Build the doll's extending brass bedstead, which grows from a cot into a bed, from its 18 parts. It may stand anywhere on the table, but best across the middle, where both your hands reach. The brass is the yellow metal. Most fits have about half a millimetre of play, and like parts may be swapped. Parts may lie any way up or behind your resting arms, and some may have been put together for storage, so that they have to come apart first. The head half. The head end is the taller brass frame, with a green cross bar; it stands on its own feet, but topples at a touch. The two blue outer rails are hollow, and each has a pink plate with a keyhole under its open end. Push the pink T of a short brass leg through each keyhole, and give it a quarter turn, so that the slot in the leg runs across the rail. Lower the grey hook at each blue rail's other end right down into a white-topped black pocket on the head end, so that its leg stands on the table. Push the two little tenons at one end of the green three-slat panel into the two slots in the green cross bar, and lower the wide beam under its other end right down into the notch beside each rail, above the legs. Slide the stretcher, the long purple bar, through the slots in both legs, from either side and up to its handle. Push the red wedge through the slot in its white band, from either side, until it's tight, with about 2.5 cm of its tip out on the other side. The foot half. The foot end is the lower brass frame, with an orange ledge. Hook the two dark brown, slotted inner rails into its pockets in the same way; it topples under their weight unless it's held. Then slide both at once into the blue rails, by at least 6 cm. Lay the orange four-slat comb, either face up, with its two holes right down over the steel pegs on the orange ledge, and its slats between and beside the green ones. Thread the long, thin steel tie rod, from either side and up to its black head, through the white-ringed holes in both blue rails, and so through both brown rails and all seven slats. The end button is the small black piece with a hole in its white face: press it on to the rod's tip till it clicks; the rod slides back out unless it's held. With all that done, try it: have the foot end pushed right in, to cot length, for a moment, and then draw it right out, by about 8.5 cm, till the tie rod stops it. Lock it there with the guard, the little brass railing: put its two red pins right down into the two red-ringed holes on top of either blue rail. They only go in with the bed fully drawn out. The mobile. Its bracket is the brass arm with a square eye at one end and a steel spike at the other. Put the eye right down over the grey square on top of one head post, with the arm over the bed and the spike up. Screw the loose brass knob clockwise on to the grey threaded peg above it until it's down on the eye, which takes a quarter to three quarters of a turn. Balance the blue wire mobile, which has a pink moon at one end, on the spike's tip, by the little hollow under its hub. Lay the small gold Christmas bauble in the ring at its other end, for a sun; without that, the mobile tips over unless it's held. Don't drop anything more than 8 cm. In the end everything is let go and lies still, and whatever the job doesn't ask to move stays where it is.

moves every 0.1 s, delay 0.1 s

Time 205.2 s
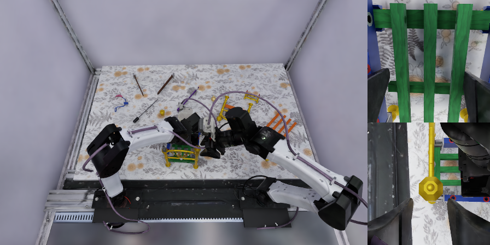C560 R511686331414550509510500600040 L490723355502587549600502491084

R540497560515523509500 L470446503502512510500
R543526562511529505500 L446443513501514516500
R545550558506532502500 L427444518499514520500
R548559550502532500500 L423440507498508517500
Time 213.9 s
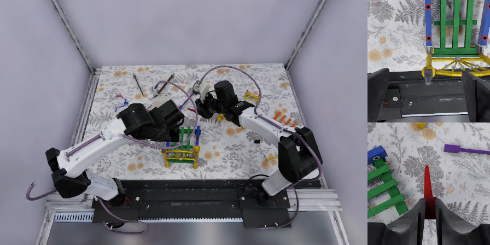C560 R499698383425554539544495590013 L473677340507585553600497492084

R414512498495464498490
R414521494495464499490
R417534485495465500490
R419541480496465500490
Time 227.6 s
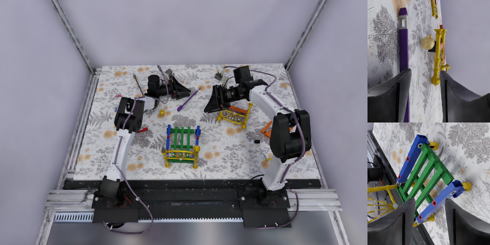C560 R517698380415552512551574544035 L496726429598500520503401489034

L478533483483510494500
L486534486485506499500
L491537489486504501500
L492538492486502502500
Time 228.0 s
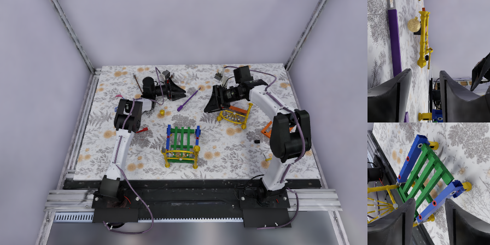C560 R517698380415552512551574544035 L494725427599496514498400491034

L492538494487501502500
L492538495487500502500
L492538495487500502500
L492538495487500502500
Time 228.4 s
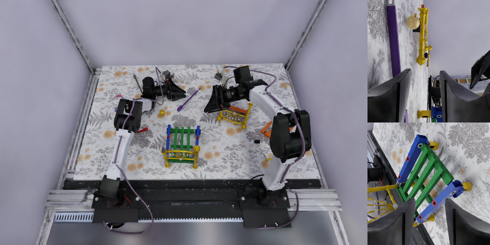C560 R517698380415552512551574544035 L494725427599496513497400491034

L493537495488500502500
L493536495488500502500
L500500500500500500500
hold
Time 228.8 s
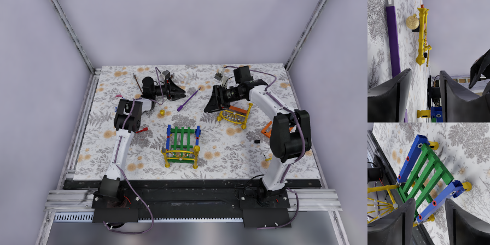C560 R517698380415552512551574544035 L493725427599496512497400491034

hold
hold
L500501500
hold
L500500500
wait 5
L500498500
L501496500
L501486500498500500500
L501476499
L501465499
L500455499
L504449507504495502500
L508442514510490504500
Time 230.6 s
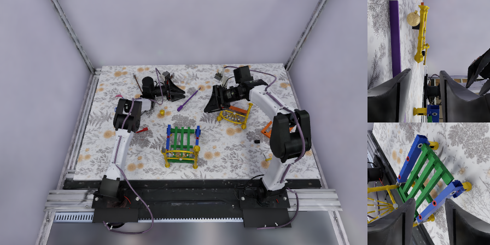C560 R517698380415552512551574544035 L493725426599499513500400500034

L518443521520483511500
L528443525530478518500
L532447521537479526494
L535451515541482532494
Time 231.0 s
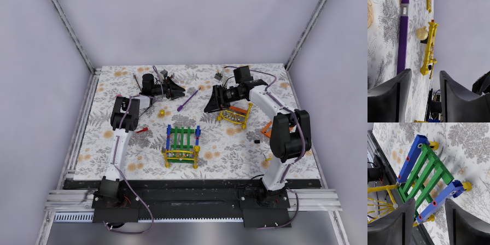C560 R517698380415552512551574544035 L496724431594515531519402490031

L529460504540487538495
L518469500538489541500
L504474495535493544500
L494475493534496545500
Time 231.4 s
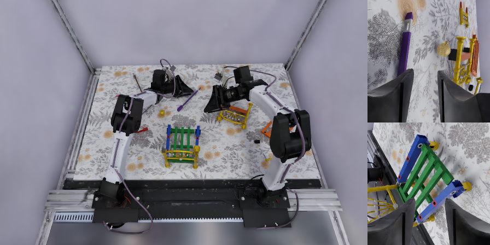C560 R517698380415552512551574544035 L502727429583538542551418473029

L487472489532501546500
L483469486530505546500
L481465483528509546500
L478466480526511546500
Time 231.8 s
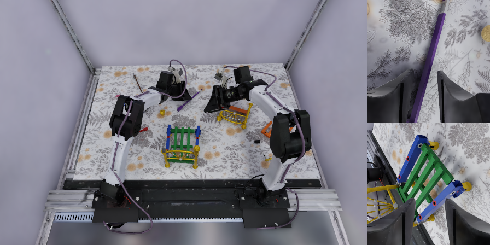C560 R517698380415552512551574544035 L497732423562562547578453459029

L481466482523512540500
L485466485520512535500
L493464493517510523500
L499462498514507513500
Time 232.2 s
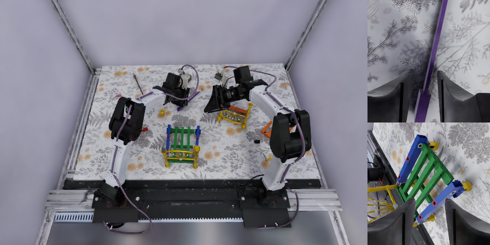C560 R517698380415552512551574544035 L493734417544576548582487444028

L502461501511504506500
L504460501510502502500
L505460501509501501500
L505460501508500500500
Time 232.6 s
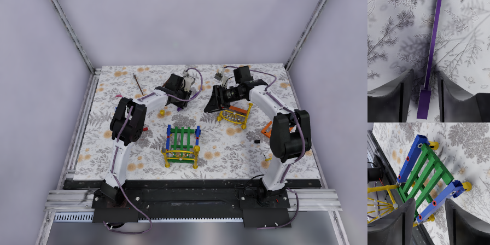C560 R517698380415552512551574544035 L492734416542577548580494441028

L505459501508500500500
L505460503508500499500
L508460506509501497500
L510464508509501495500
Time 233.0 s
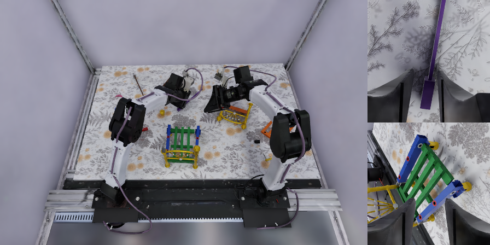C560 R517698380415552512551574544035 L491731415538578549581497442028

L509474508507501495500
L506486507505501496500
L504496506503500498500
L503501505
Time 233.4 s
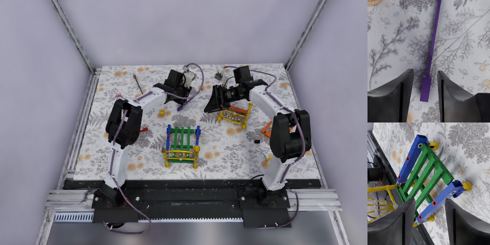C560 R517698380415552512551574544035 L492724416541574553581498441028

L502502503
L501503502
L501503501
L500504500
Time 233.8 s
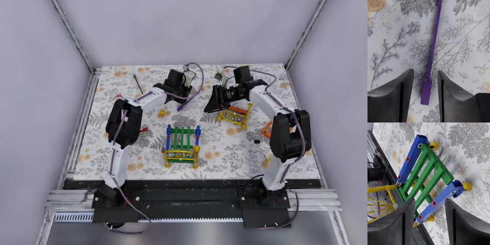C560 R517698380415552512551574544035 L493723417541573555581498441028

L500505500
L500505500
L500505499
L500505499
L500504499
L500504499
L504507500499504500500
L508509501499508500500
L513516505499510500500
L517518509500511500500
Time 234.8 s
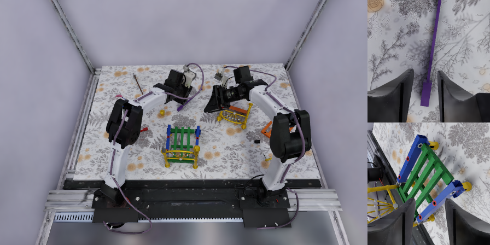C560 R517698380415552512551574544035 L494726417543574553579499438028

L517516511500510499500
L514509508500508499500
L512504508501506499500
L511501507501505499500
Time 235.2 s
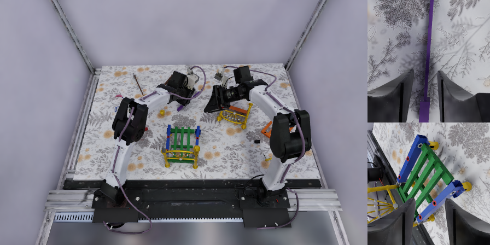C560 R517698380415552512551574544035 L497731420545574549575499433028

L510502507501504499500
L509506506500503499500
L508507503499503499500
L507506503
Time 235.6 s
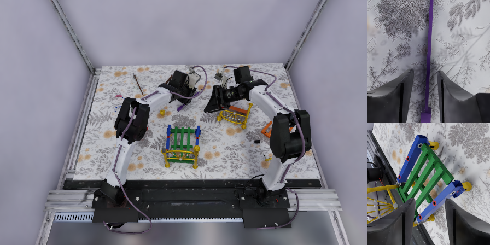C560 R517698380415552512551574544035 L498733422546574549574499433028

L508504504
L509503504
L508501503
L506501501
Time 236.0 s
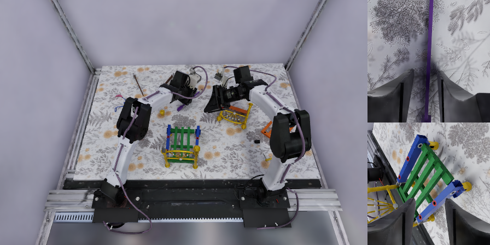C560 R517698380415552512551574544035 L499734423546574549574499432028

L505500500
L504500500
L504500500
L504500500
L504500500
L502500500
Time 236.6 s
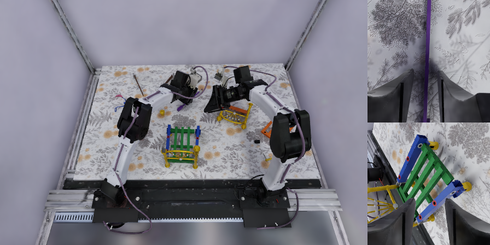C560 R517698380415552512551574544035 L500734424547573549573498432028

hold
hold
hold
hold
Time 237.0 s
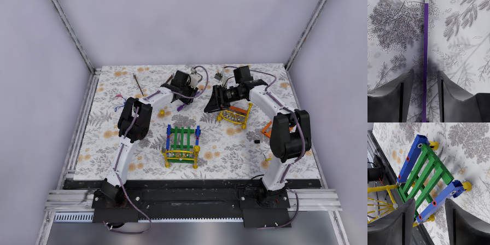C560 R517698380415552512551574544035 L501734424548573548572498431028

hold
hold
L499501499500500500472
L500500500500500500472
L500500500500500500481
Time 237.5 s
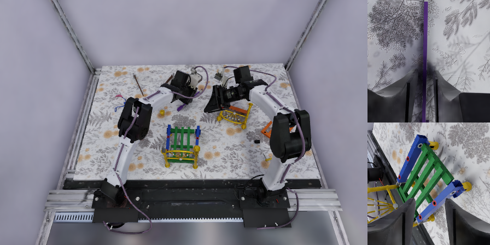C560 R517698380415552512551574544035 L501734423548573548572498431004

hold
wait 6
R499501509499507499500 L498499498499500501497
R497503518498515497500 L497498495498500502497
R496506521495528498500 L502484497497497497497
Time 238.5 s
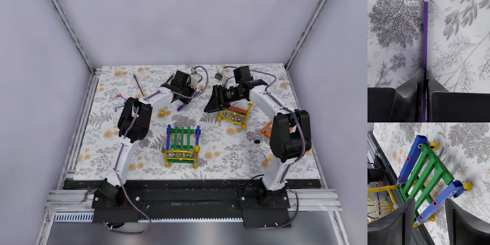C560 R517698380416553514553574540035 L501734423548573548572498431004

R494507521494537499500 L506471498496494492497
R495501519494544504500 L516459501493488481497
R495489524497548508500 L524449506491483470497
R498479528500549515500 L530448505488480462497
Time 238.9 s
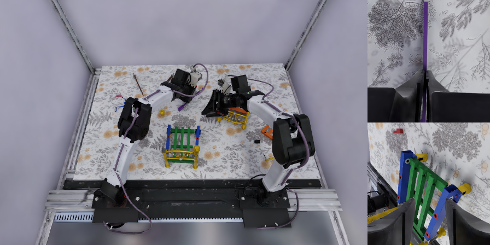C560 R515705380426559533565576510035 L503731423551572546576487437004

R501474529502550519500 L533448504486478457497
R505469527503548525500 L535446502485479455497
R508464525504547529500 L532448500483480454497
R511457522506544534500 L528448496480483454497
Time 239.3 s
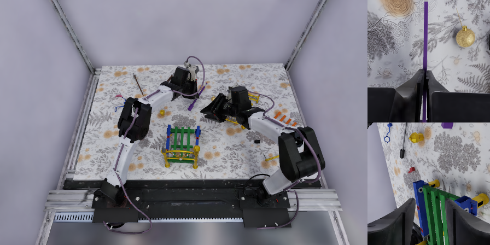C560 R514704381438552559551584480035 L513725422565560547576451458004

R515452519507542537500 L525444495479484453497
R518453512508537537500 L522438494478486453497
R519456506508533536500 L518435493477488453497
R516464504508524527500 L514432491476490454497
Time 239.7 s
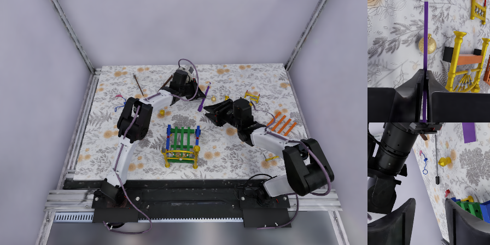C560 R517699382450537579517593467035 L521721419577546545556419486004

R512472503507516519500 L510431488475492454497
R508476507507510512500 L505432485474495456497
R506480507507507507500 L502433483474497458497
R505483506507505504500 L497443485479499466497
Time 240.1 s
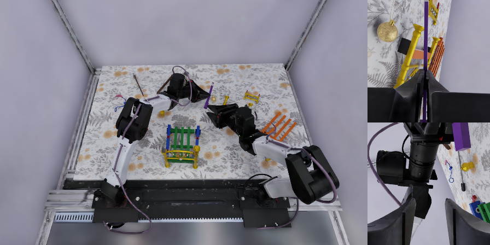C560 R519695381455529584500594467035 L524713415587529541524404516004

R504485505506504503500 L494452487484499474497
R503487504506504502500 L493459491492500482497
R503487504506504502500 L492463495498499488497
R503488504505503502500 L493465498502499492497
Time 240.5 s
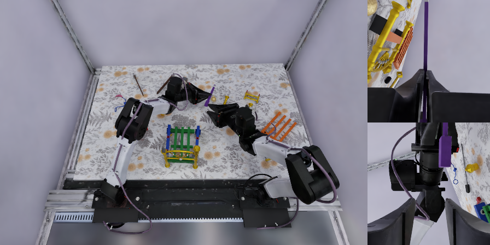C560 R520694382456527586499595469035 L525709412590520538507406533004

R502491503504502501500 L492467499504499494497
R502495502 L492469499504499495497
R501499501 L492470499504499495497
L493472500504499496497
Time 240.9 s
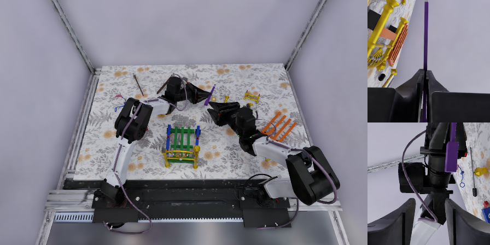C560 R520691383458523588497596473035 L524707412591518538505406533004

L496479501504499497497
R500502500 L499491500
R500502500 L501503499
R500502500 L501511499
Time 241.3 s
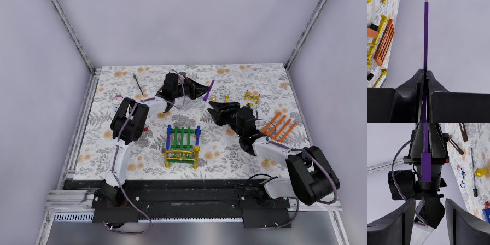C560 R520691383458523588497596473035 L522699412591512540501404528004

L501511499
R500502499 L501509499
R500502499 L501509500
R499502499 L501508500
R499502499 L501508500
R499502499 L501507500
L501507500
L501507500
L500506501
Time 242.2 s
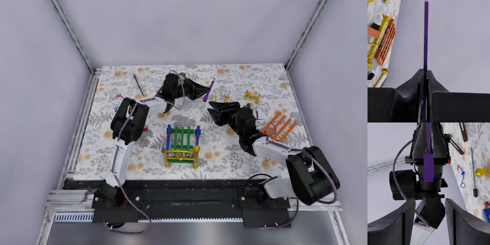C560 R520691383458523588497596473035 L522699412591513539501404529004

R499500504500499500500 L500506501
R498498508502499500500 L500505501
R496499515 L501505501
R493500520 L500504501
